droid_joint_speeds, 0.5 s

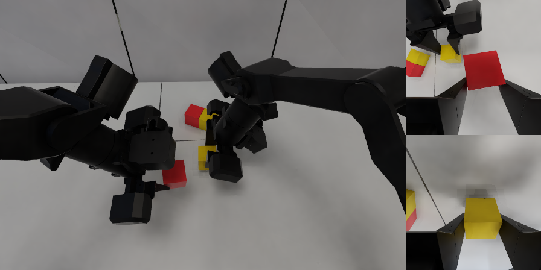R joints 28 133 100 -45 -21 120, 401 -19 45, 0 41 -91, -100 0 0, 36. L joints -29 98 62 -30 21 62, 310 64 124, 17 -50 -85, -98 3 -22, 38. Camera 73 -5 538, 62 0 -79, -2 -100 -1

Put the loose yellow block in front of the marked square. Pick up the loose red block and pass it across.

[0.01, 0.03, -0.04, 0.07, 0.01, 0.01, 0.17, 0.00, 0.00, 0.00, 0.00, 0.00, 0.00, 1.00]
